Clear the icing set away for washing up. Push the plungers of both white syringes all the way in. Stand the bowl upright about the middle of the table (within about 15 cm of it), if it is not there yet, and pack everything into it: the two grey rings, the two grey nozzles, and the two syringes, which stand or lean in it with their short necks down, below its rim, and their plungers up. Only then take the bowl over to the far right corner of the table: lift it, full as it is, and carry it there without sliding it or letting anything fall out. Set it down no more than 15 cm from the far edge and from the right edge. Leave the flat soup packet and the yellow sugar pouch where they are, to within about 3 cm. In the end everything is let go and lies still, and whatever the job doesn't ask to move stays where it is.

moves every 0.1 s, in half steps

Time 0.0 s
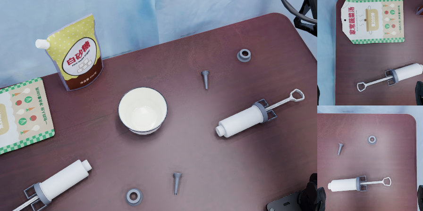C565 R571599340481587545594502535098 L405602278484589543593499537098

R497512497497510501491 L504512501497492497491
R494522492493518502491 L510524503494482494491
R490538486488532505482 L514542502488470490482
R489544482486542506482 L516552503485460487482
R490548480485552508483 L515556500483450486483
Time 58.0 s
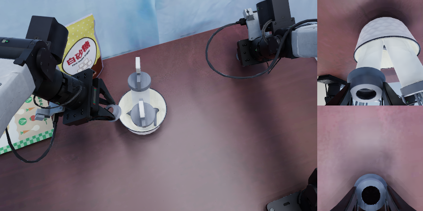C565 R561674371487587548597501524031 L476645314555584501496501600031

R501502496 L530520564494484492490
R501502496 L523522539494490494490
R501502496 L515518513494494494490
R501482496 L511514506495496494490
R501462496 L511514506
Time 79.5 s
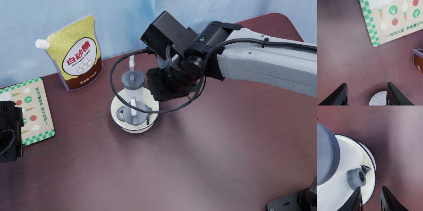C565 R500653329466593515589527536022 L431640297497597522488478597041

R498500508508498501500
R498500506
R499498504
R497496501
R498496499
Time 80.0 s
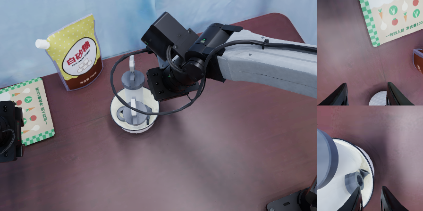C565 R500654330466592518589526537022 L431640297497597522488478597041

hold
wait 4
R495522496
R490542493
R488556492
R489562496
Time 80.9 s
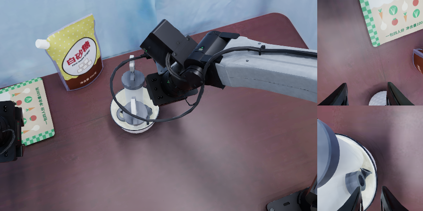C565 R499657328464592518588527540022 L431640297497597522488478597041

R489560503
R492560504496506499500
R495548503496506499500
R497536501496504499500
R498528499497504497500
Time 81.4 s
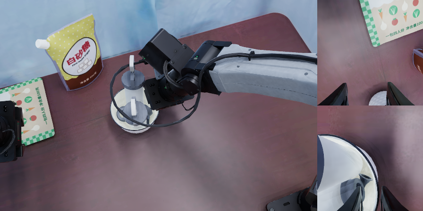C565 R498661329463591519588527539022 L431640297497597522488478597041

R500526500495504496500
R503528499495504494500
R504528499495504494500
R504524499495504496500
R503514499
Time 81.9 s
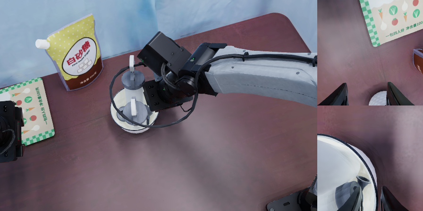C565 R498664329465592518589527538022 L431640297497597522488478597041

R503506499498502499491
R502504501498500499491
R503502499500500500487
R503502499500500500489
R501500498500500500491
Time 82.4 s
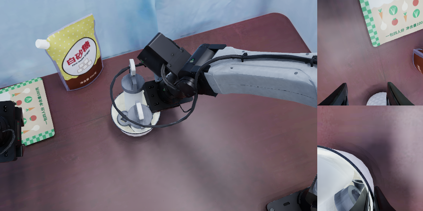C565 R498665329465592518589527537007 L431640297497597522488478597041

R501500498498498499493
R501500498498498499495
R501500498498498499495
R501482498
R500466500
R500450500
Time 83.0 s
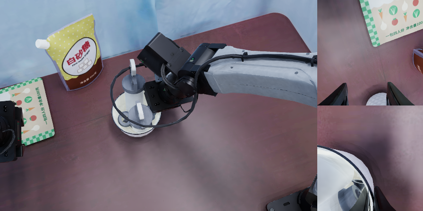C565 R499665328467593517590525537007 L431640297497597522488478597041

R497434503
R489418509505500506493
R483408514507500511493
R481416515508500513493
R481428513510500514493
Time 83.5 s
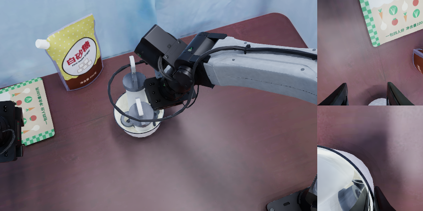C565 R500661327472595514591522536007 L431640297497597522488478597041

R481436513510498514493
R479436514510498516493
R478434516511500518493
R474434517513498519493
R474440515511498518493
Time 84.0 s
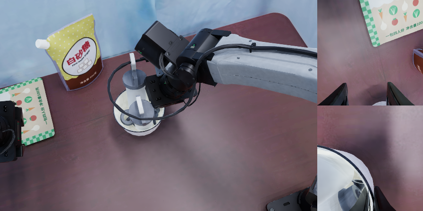C565 R500656328470594515590523536007 L431640297497597522488478597041

R479458512508498513493
R489484507504500508493
R496504501
R498508499
R498508499
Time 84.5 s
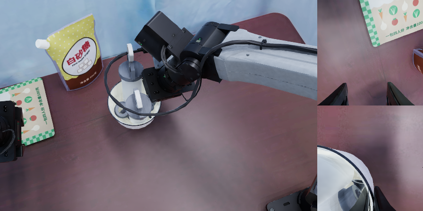C565 R498651329465592518589526537007 L431640297497597522488478597041

R499508497
R501510498
R503510499
R505510497
R503508497
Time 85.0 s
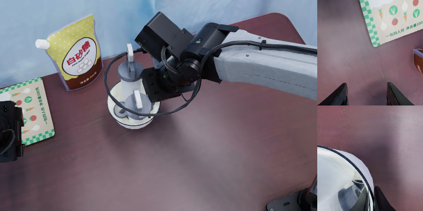C565 R497652329465592518589527538007 L431640297497597522488478597041

R503506499
R502504501
R500504500
R524504510499510497493
R548506521499522497493
R572504531499534497493
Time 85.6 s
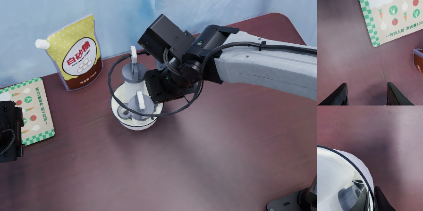C565 R501655329467593517591526534007 L431640297497597522488478597041

R587494542501542498493
R574480544506540502493
R572478544506540502493
R577482543506542502493
R571488539504538501493
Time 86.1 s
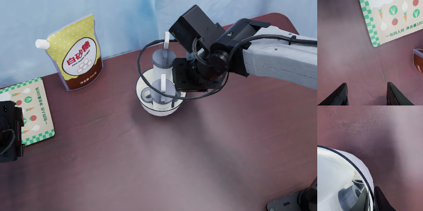C565 R516655336473593524596525511007 L431640297497597522488478597041

R577490541504540499493
R579488542504542499493
R574488538504540499493
R580488540504542499493
R582490541505542497493
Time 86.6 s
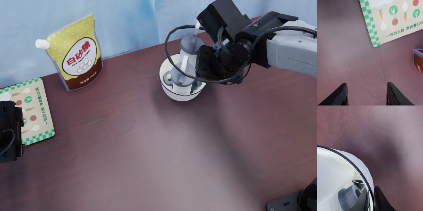C565 R530655343479593529596525488007 L431640297497597522488478597041

R576490537503538497493
R580492538503540497493
R585492537503542497493
R580492532503538497493
R584492533504540495493
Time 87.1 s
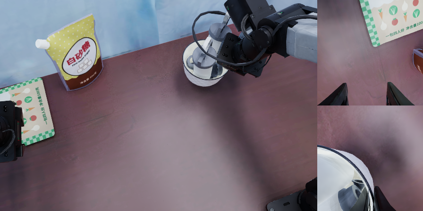C565 R544655350487594532590525465007 L431640297497597522488478597041

R586490533504542495493
R580490532504538495493
R586492533502540494493
R588492534502542494493
R580494532500540494493
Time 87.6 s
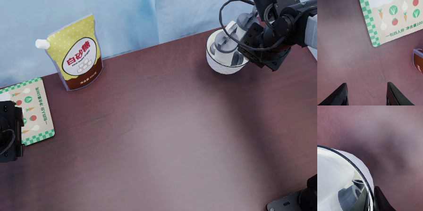C565 R559655356495594535580525445007 L431640297497597522488478597041

R583494537501540492493
R585494542501542492493
R580496538498538493493
R587496538498542493493
R589498537498542493493
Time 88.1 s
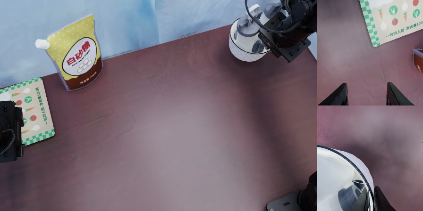C565 R572655363503594535565525428007 L431640297497597522488478597041

R580498532496540492493
R581498530497540491493
R581498530497538491493
R561496519497528491493
R543496509497520491493
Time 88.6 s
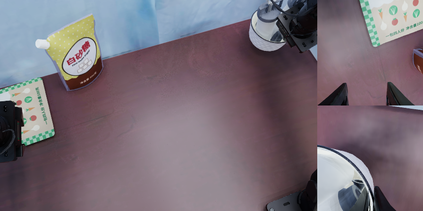C565 R584656369510594533550524417007 L431640297497597522488478597041

R525516500496512492493
R517536499496508492493
R515546499496506492493
R515550499496506492493
R515542499498506493493
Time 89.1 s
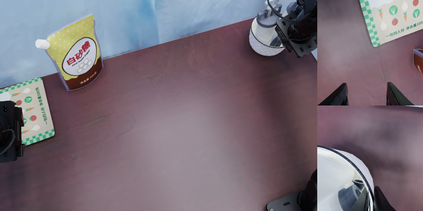C565 R585662369512594531548522415007 L431640297497597522488478597041

R514532502500506494493
R513518504502506492493
R513512504500506494493
R514510502498506493493
R515510500498504493493
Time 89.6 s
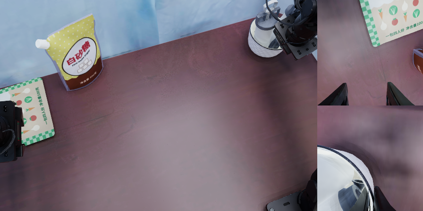C565 R585664369512594532547524415007 L431640297497597522488478597041

R515508500498504493493
R515508500498504493493
R513508498498504493515
R511504497497504495515
R509504497497504495513
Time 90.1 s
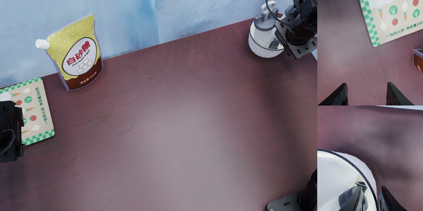C565 R586664370514593534546524415021 L431640297497597522488478597040

R507506490495502496500
R504506489494500498500
R501508490494500500500
R501508490494500500500
R501508490494500500500
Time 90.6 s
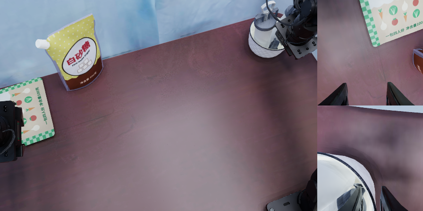C565 R587664370515593533546523414021 L431640297497597522488478597040

R498486480
R493464475
R491442468
R490422465
R498416447
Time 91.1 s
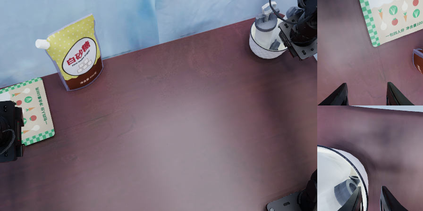C565 R587659365516594531545521413021 L431640297497597522488478597040

R506424428
R510440421
R511462420
R512476430494498500500
R511486445494496500500
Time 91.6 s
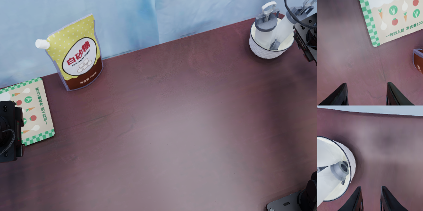C565 R589648355516593533544523413021 L431640297497597522488478597040

R509486452496496501500
R504488459496494501500
R501488463497494501500
R500490466
R500492468
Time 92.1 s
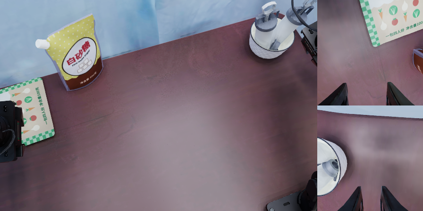C565 R591645349517593532544522413021 L431640297497597522488478597040

R499494470
R498492472
R498496474
R496498480
R495500484
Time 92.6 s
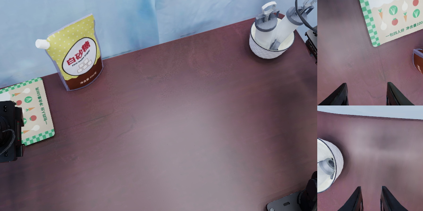C565 R592643347517593532544522413021 L431640297497597522488478597040

R494502486
R493502487
R493502487
R494500492
R495498494
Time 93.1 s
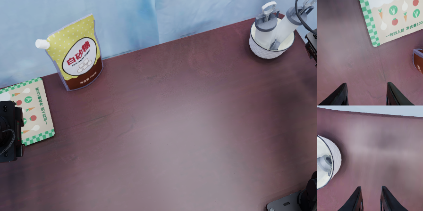C565 R591644346515594532546522414021 L431640297497597522488478597040

hold
hold
hold
hold
hold
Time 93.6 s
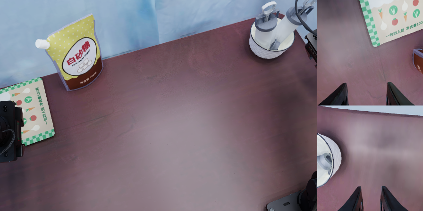C565 R591644345515594532546522414021 L431640297497597522488478597040

hold
hold
hold
hold
hold
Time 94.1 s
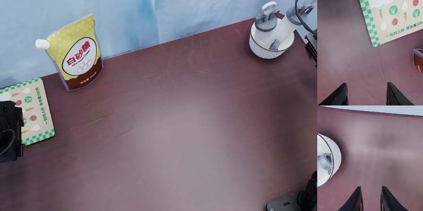C565 R591644345515594532546522414021 L431640297497597522488478597040

hold
hold
hold
hold
hold
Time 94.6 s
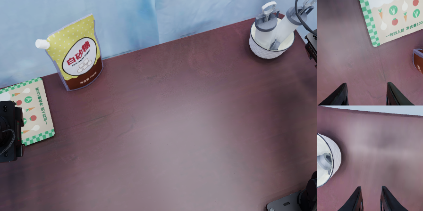C565 R591644345515594532546522414021 L431640297497597522488478597040

done
